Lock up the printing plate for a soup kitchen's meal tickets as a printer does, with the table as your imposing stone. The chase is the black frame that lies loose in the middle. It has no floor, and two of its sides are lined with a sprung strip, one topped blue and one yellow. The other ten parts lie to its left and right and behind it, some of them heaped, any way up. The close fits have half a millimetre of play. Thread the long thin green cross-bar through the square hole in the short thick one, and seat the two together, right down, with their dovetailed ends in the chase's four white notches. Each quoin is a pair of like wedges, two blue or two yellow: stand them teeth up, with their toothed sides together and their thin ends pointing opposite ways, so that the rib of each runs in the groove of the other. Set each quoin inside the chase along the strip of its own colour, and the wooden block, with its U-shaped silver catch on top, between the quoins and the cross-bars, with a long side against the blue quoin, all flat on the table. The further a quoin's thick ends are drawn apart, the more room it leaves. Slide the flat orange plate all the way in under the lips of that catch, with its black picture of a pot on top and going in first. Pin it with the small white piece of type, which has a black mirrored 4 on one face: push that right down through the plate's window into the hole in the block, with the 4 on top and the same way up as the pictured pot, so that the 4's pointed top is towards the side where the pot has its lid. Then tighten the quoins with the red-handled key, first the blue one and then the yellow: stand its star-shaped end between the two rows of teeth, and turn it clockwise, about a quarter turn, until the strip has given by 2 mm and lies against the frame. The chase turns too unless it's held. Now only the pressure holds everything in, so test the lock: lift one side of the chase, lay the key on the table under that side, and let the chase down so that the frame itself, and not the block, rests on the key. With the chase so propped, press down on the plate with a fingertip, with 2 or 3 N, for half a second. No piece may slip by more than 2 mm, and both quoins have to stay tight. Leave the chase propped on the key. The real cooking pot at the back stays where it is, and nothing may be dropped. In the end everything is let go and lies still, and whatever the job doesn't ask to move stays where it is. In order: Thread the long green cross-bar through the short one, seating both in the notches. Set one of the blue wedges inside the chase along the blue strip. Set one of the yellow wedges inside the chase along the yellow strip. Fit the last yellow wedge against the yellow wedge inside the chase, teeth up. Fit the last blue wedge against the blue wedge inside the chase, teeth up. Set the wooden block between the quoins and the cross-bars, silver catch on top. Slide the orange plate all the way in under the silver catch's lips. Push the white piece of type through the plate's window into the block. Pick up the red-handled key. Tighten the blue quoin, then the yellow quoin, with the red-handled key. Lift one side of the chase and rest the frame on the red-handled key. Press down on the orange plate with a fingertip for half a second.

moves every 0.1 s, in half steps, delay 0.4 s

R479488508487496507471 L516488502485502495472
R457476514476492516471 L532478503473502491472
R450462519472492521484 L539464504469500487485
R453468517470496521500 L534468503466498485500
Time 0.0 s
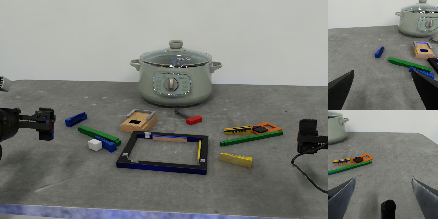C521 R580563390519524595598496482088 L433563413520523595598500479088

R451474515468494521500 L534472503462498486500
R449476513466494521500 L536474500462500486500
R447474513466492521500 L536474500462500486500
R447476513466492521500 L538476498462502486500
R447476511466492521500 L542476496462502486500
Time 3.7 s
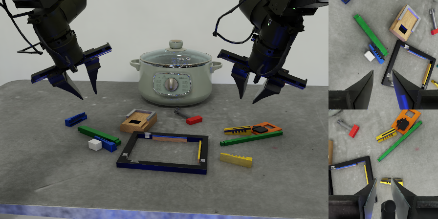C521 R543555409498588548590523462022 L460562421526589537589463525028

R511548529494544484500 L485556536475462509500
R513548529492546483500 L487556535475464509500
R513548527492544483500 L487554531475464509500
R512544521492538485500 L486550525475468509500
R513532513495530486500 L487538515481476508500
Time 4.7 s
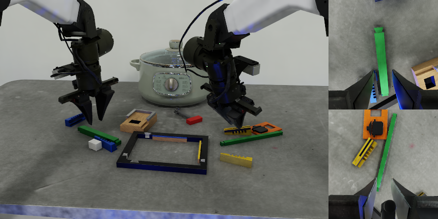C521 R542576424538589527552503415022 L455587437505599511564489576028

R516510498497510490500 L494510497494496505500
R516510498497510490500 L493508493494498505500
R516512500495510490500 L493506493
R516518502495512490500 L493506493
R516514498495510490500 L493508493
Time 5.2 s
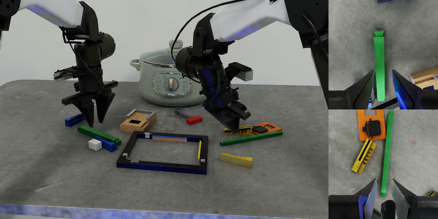C521 R542581427544588519541499409022 L454589438503600507560492580028

R516508496497506490500 L493506495
R516504494497504490500 L496504496
R514502495497502492500 L498502496
R514504495495500492500
R514504495495500492500
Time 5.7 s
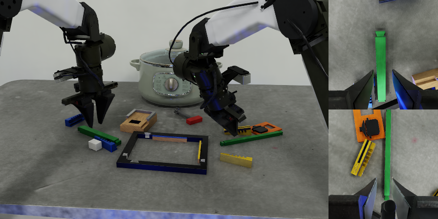C521 R542583428547587515535498406022 L454590438503600506559494580028

R510502495497500494500
R506500497
R504500500
hold
hold
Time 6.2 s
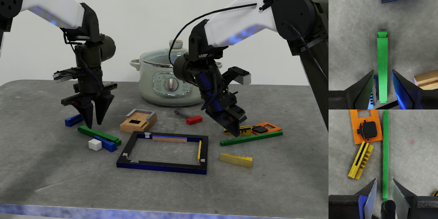C521 R543583427549586514534496406022 L453590437502600505559495580028

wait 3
R502516498 L500514500
R504532500 L498528500
R502532502 L500530504
R498524504 L501522506
R498510504 L501510506
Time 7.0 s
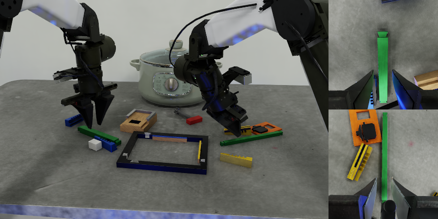C521 R544583427550585513534495406022 L453590437501600505559495580028

R498504502 L501504506
R496504500500500500478 L500502504502500498480
R496504500500500500478 L500500504502500498480
R498504498498502502491 L500500504502500500491
R498504500498500502491 L500500504502500500493
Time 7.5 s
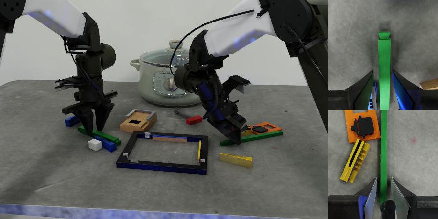C521 R544588427551585514534495406022 L453595437501600504559496580028

R498504498498500502491 L498500504502500500493
R496504498 L498500502500500500493
R496504498
R498504498
R498504500
R496504498
R496496498 L502492500
R498486500 L500484500
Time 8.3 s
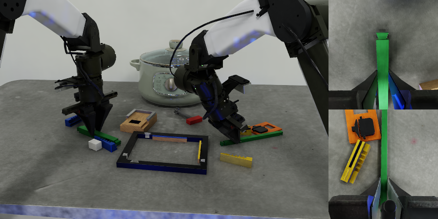C521 R544588427551585514534495406010 L453595437502600505559495581016

R498470500 L500468498
R500456498 L500456496
R517454492502484498491 L519458492502518500490
R533456489504466496491 L537466484500534500490
R535462492506456495491 L548476479500544500490
R534466499508454495491 L548482479500546498490
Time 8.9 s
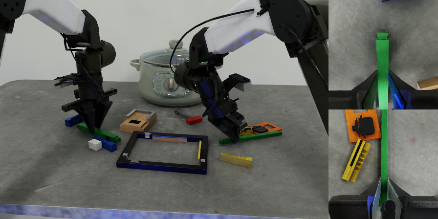C521 R544587427549586512533494406010 L453593438501600505559495581016

R526468497508454495491 L544488480500546500490
R520470498508454495491 L546488479500546500490
R514472499508454495491 L548492477500546500490
R512474499508454495491 L546496477500546500490
R510476499508454497491 L544500476498548500490
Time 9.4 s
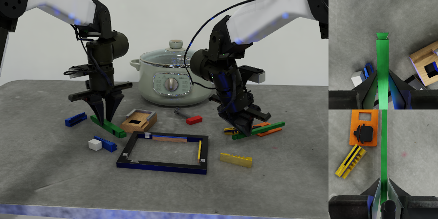C521 R550581423544587523557493418010 L462587435503600505578495562016

R508476499508456497491 L544500476498548500490
R502476500508456497491 L544502474500546500490
R500478500508456497491 L543506472500546500490
R498478498508454497491 L543512472500546500490
R496478498508454497491 L541518472500546500490
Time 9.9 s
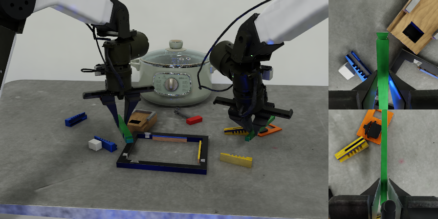C521 R552578419532587537582494444010 L474587430504600504595495531016

R492480499510456497491 L532516477500538500490
R492482499510456497491 L524514484500528498490
R492482499510456499491 L513506493500516498490
R490480501510456499491 L508502497500508500490
R488480499510456499491 L504500498
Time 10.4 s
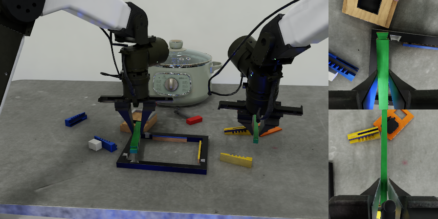C521 R551577416516588546597495476010 L484589423505600502600495496016

R488482499508454499491 L504498498
R488482497508454499491 L504498498
R488484497510454499491 L504498498
R485484495510456499491 L504498498
R485484495510456499491
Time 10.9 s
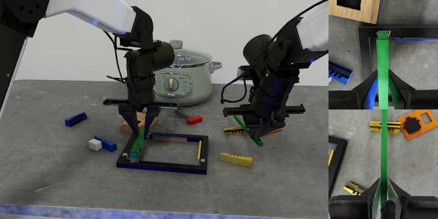C521 R549577413498588548599496511010 L486591422505600501599495487016

R483484496508454501491
R483488494508454499491
R479490492508454499491
R477490494508454501491
R473490495508454501491
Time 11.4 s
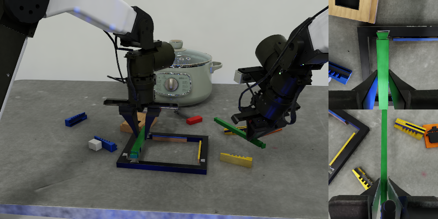C521 R546577410481587545589496545010 L487591422505600501599495486016

R471490495508454501491
R467492493508454501491
R463496492506454501491
R457498492506454503491
R455500492506454503491
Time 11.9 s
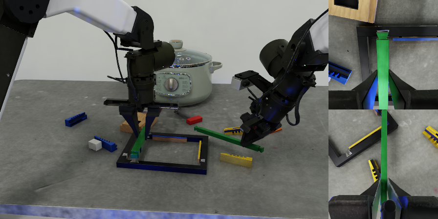C521 R541578406466587535568497573010 L487591422505600501599495486016

R453502493506456503491
R455500492506460503491
R461498496506468503491
R468496499506476503491
R472494499506480503491
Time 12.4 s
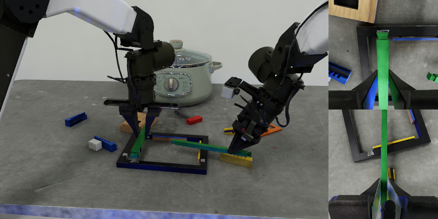C521 R532581403455587521539498592010 L487591421505600501599495486016

R478492500506486503491
R480490504504492504491
R479490508504496504491
R477488508504498504491
R477488508504500504491
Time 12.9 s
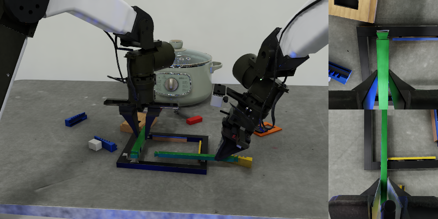C521 R525584401452587512519497598010 L487591422505600501599495486016

R481488510504500504491
R487488509504500504491
R493488509506500503491
R493488509506500503491
R493488509504500504491
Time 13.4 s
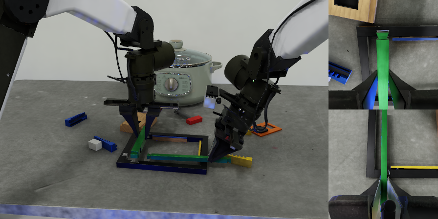C521 R521585401451587510516497599010 L487591422505600501599495486016

R495488507
R494488505
R496492502
R496496502
hold
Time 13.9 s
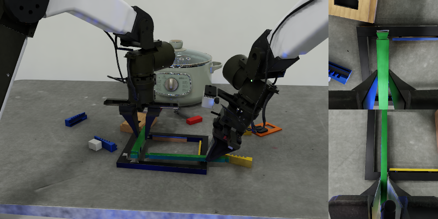C521 R521584401451586511516497599010 L487591422505600501599495486016

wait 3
R496496502
R490492505
R490496503
R494502499
R498504498
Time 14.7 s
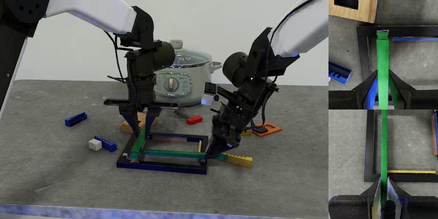C521 R520583402450586512516496599010 L487591422505600501599495486016

R496504500
R496504498
R498502496
R500500498
R500498502
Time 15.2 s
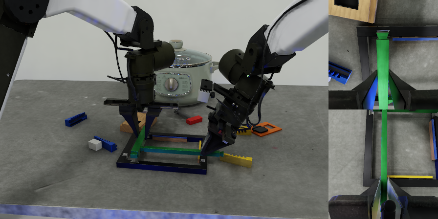C521 R518582403449585512516496599010 L487591422505600501599495486016

R500500504
R498504504
R498506502
R498506500
R498502498
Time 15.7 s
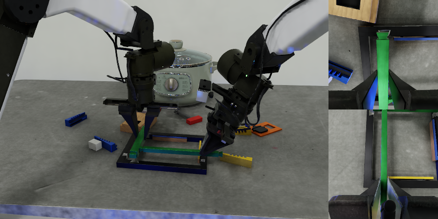C521 R518582403449585512516496599010 L486591422504600501599496486016

R496500498
R494500501
R490500501
R492500501
R494500501
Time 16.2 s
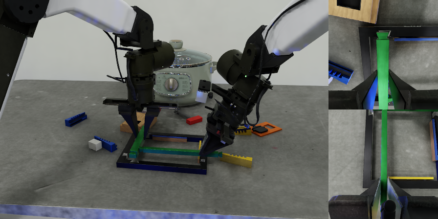C521 R517582403450586512516496599010 L486591422504600502599496486016

R494500501 L504500500
R494500501 L504500500
R494500501 L504500500
R496500498 L504500500
R496500500 L506500499
L506500499
L504500500
L506500499
L506500499
L506500499
L504500500
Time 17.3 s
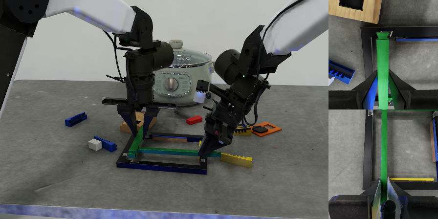C521 R517582403450586512517496599010 L485591422503600501599497486016

L504500500
L504500500
R504498498 L504500500
R510498497 L504500500
R507498493 L504500500
R503498492
R502496496
R500492500
R500496502
R500500504
R498502500
R500504496
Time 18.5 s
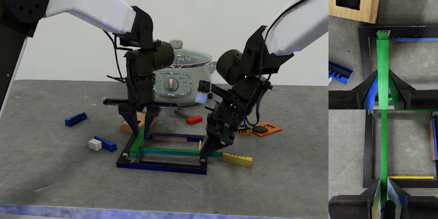C521 R518582403450586513517495598010 L486590422505600501599495486016

R499500494
R497496494
R495496494
R492498497
R494498497
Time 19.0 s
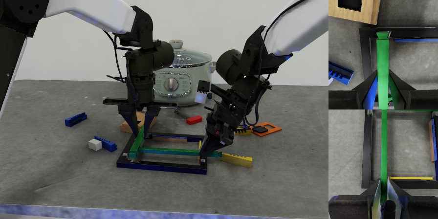C521 R517583403450586513516495599010 L486590422504600502599496486016

R496496496
R496496496 L504500500
R496496496 L504500500
R498498496 L504500500
R498498496 L504500500
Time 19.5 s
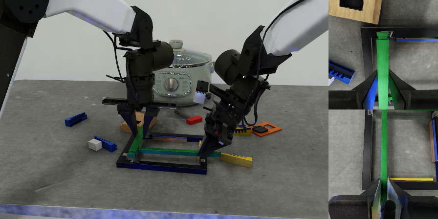C521 R517583403451586513516495599010 L485591422504600501599497486016

R496496496 L504498500
R496498496 L504500500
R498498498 L504500498
R498498498 L504498500
R498498498 L504500500
R498498498
hold
R502498498
R508498497
R512496497
R514496497
R508498497 L494500503
R504498498 L490500503
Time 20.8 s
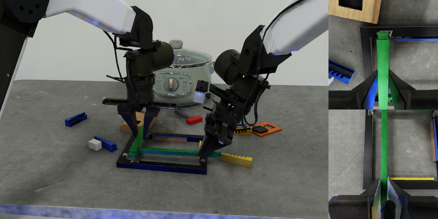C521 R517582403451586512517496598010 L486591422504600501599496486016

L488500503
L488500505
L488500505
L488500505
R506502501 L488500503
